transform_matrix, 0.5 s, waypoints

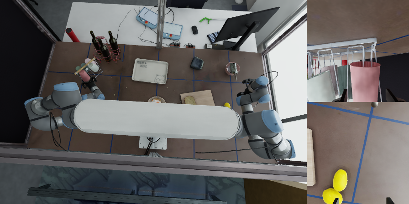R 362 -799 194, -10 -4 -99, 20 -98 2, 88. L 503 710 118, 72 66 -22, -66 75 8, 80. Camera -143 13 1584, 28 1 -96, 5 -100 1
right matrix: 0.974 0.203 -0.099 0.362 0.200 -0.979 -0.044 -0.799 -0.106 0.023 -0.994 0.194; gripper: 0.088
left matrix: -0.213 -0.658 0.722 0.503 -0.086 0.749 0.657 0.710 -0.973 0.078 -0.217 0.118; gripper: 0.080

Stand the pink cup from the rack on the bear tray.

left matrix: -0.213 -0.665 0.716 0.529 -0.097 0.744 0.661 0.734 -0.972 0.072 -0.223 0.092
